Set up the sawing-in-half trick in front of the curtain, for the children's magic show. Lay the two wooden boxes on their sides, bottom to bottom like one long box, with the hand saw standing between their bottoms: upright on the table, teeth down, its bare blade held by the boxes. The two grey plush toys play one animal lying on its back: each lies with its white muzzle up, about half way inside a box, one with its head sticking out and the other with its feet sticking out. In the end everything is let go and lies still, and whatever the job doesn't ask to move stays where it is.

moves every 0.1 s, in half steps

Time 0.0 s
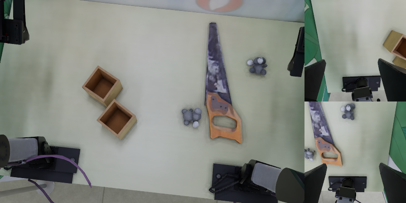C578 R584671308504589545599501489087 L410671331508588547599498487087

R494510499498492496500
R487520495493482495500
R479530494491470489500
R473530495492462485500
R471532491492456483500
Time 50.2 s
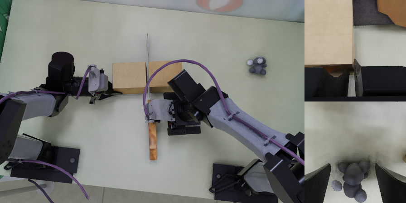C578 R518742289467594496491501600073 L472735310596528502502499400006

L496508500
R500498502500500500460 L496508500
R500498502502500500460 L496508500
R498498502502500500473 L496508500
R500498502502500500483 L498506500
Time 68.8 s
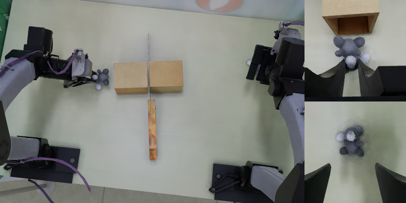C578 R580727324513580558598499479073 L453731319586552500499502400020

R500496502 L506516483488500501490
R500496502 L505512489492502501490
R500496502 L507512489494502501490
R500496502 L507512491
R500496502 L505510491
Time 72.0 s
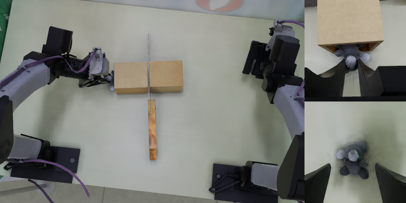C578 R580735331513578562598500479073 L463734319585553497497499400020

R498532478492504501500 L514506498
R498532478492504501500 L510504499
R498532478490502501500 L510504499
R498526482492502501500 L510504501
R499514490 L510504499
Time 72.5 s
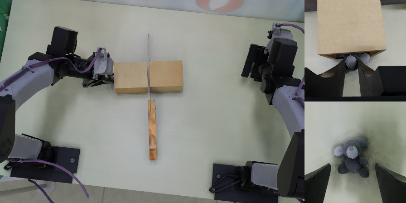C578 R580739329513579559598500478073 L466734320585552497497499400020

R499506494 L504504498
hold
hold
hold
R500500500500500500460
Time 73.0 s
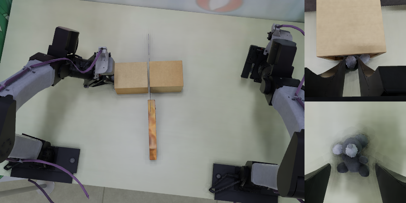C578 R580739328514580559597500478073 L467734319585553497497498400020

R500500500500500500460
R500500500500500500472
R500500500500500500483
R500500500500500500484
R500500500500500500484
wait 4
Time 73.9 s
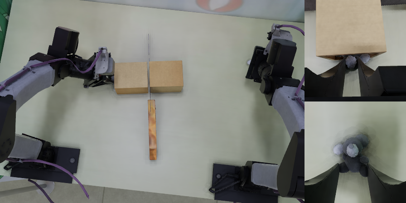C578 R580739328514580559597500478044 L467735319585553497498498400020

R498476500500496500490 L500500502500500500531
R496452498500492500490 L500500502500500500531
R486442502504480502490 L500500502500500500522
R479436510512466503490
R472436517517454504490 L496492502
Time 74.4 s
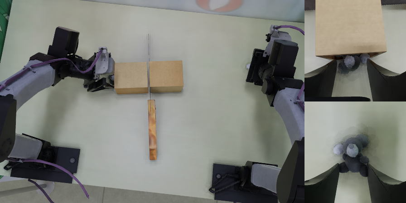C578 R578737325509582556599500485044 L466735319585553497498497400049

R466438518517446504490 L492486503
R464442518517442506490 L492486503
R466442518517440506490 L497482508506500499500
R464444518517440506490 L497480512508500497500
R462444520519438506490 L497480512508500497500
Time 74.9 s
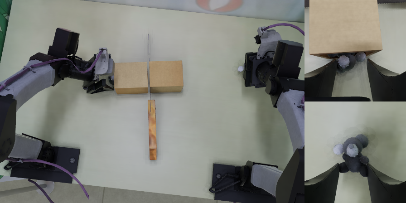C578 R572734324489582556599504513044 L466735318584554495497494400049

R462446520521438506490 L483462512508500497500
R464450520521438506490 L471446513508500497500
R462454518521438508490 L466426522513500494500
R462460518519438508490 L470416523517504492500
R462466516519438508490 L482418520517504492500
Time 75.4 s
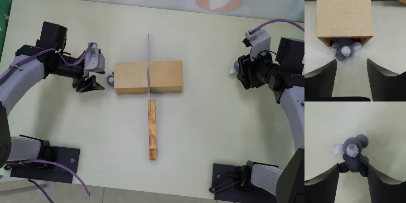C578 R564731323465579550587507549044 L459727317583555494500490401049

R461470514517438508490 L494424521519506492500
R462470516519438508490 L502444516517504492500
R462472518519438510490 L504462514513502494500
R462474518521438510490 L503476510509502495500
R460476517521440512490 L501478510508500495500
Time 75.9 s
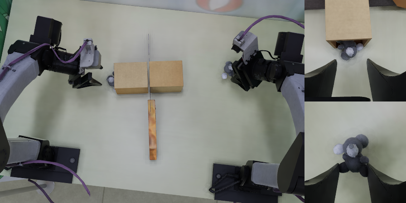C578 R558731322447577535565510575044 L459722318584554495498495400049

R458476519521440512490 L501478510508500495500
R458478519521440512490 L501478510508500495500
R454480519524438513490 L503482506506502495500
R454484517524438513490 L502488504
R454488519524440513490 L500494502
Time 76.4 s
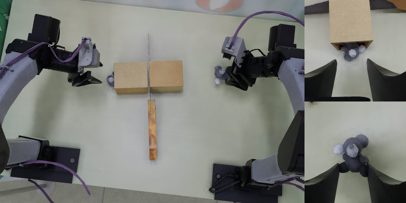C578 R552733320435574515536512593044 L459719319585553496497498400049

R454490519524442513490
R456492519524446513490
R460494521522450514490
R450496520520458514490
R438498519519464512490
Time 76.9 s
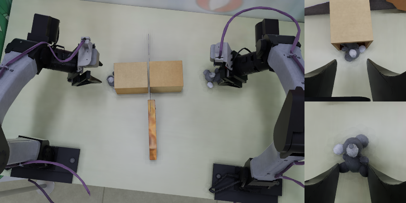C578 R545737320431572498506509599044 L459719320585553496497498400049

R429492516515476512490
R429488516512488513490
R451486514507496511490
R470486503499500510490
R484486500497502510490
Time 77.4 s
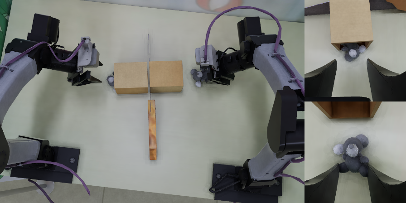C578 R536738321431572496497503600044 L459719320585553496497498400049

R486486502499502510490
R486486502499500510490
R488486501499500510490
R488486501501500510490
R492488503501500508490
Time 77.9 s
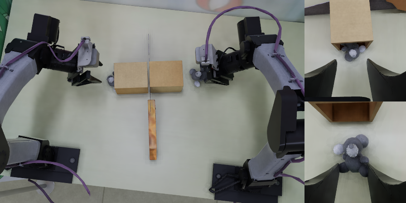C578 R535737321428570496497503600044 L459719320585553496497498400049

R496492502
R498494502
R500496504
R502496504
R502498504
R503498506
R502498504
R502498504
R500498504
hold
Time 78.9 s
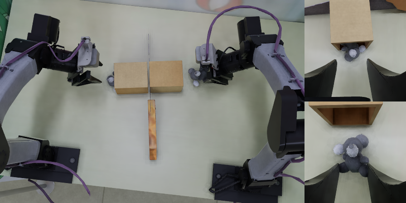C578 R534736322427568496497503600044 L459719320585553496497498400049

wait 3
R488502497
R475504493500500496490
R467506490
R466508486494502497490
R482508484494504497490
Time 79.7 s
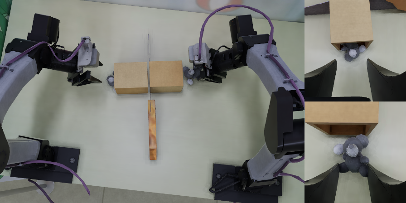C578 R529736323427568496496501600044 L459719320585553496497498400049

R494508483494504497490
R500508482494504497490
R502508482494502497490
R492508483496502496490
R484510482
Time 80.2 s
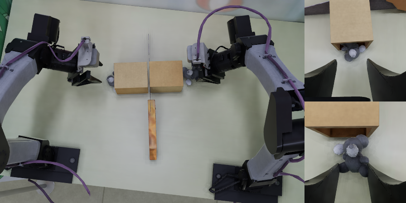C578 R528736323427568496497502600044 L459719320585553496497498400049

R476508485
R474506487
R485504488
R487504487
R489504489
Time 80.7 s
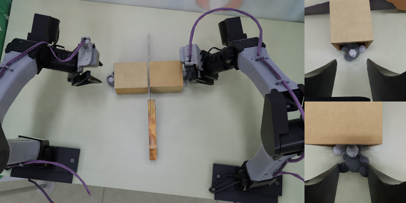C578 R523737322427568496496502600044 L459719320585553496497498400049

R485504490
R485504490
R485504490
R489504489
R495504489
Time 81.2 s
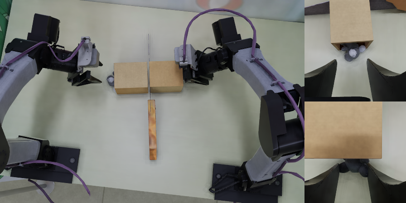C578 R520738322427568496496503600044 L459719320585553496497498400049

R501504490
R503504490
R503504492
R501502494
hold
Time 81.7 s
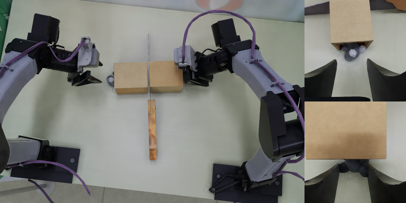C578 R520738321428569496497504600044 L459719320585553496497498400049

hold
R500500498500500500531
R500500500500500500531
R500500500500500500522
hold
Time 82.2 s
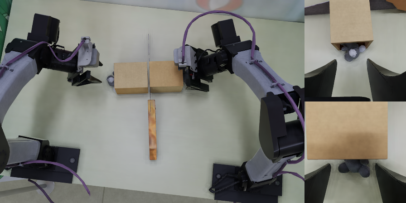C578 R520738321428569496498504600073 L459719320585553496497498400049

hold
hold
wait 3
R502492500
R506486501
R506486501
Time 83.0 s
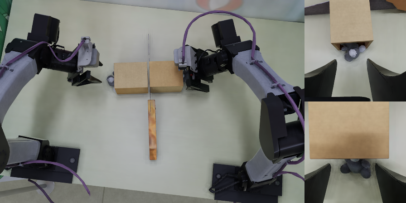C578 R520738320428569495498504600073 L459719320585553496497498400049

R505488506
R505490509
R505490509
R515470510
R523450511
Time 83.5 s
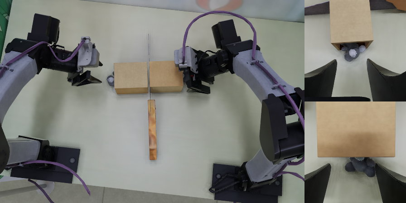C578 R521736317429570492497508600073 L459719320585553496497498400049

R527430521508498503500
R529420529512498503500
R519426528513498505500
R509434525513498505500
R502456520510498503500
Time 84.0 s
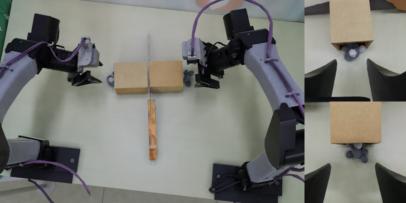C578 R525724319429570494497507600073 L459719320585553496497498400049

R502474516508498503500
R504486514506500503500
R503490512
R503490512
R503490512
R501490512
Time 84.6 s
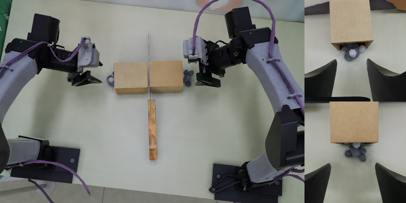C578 R525722320429570495497505600073 L459719320585553496497498400049

R499490508
R498494504
R498496502
hold
hold
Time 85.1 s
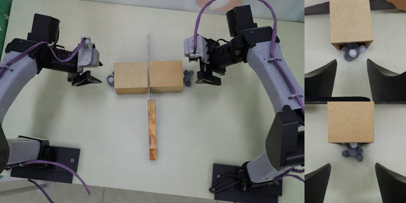C578 R525721321428570496497503600073 L459719320585553496497498400049

hold
hold
hold
hold
hold
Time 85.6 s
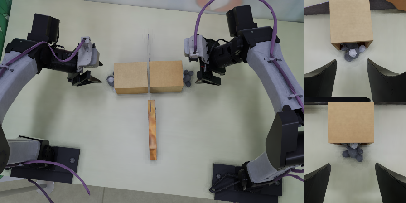C578 R525721321428569496497503600073 L459719320585553496497498400049

hold
hold
hold
hold
hold
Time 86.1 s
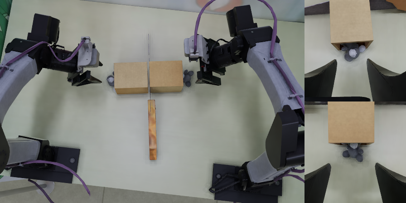C578 R525721321428569496497503600073 L459719320585553496497498400049

hold
hold
hold
hold
hold
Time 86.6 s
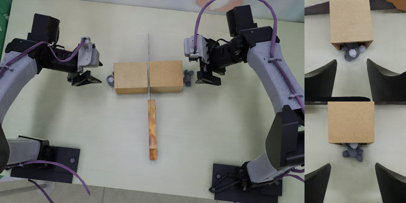C578 R525721321428569496497503600073 L459719320585553496497498400049

done
